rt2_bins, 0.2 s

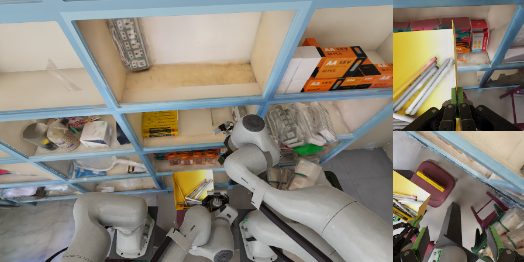R 258 -149 139, 12 8 -99, 62 -78 1, 87. L 135 -82 -22, 79 4 -61, 7 -100 2, 3. Camera -128 -15 984, 53 3 -85, 3 -100 -1

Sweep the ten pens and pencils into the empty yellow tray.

0 131 104 149 133 122 107 0 145 126 155 128 129 131 254
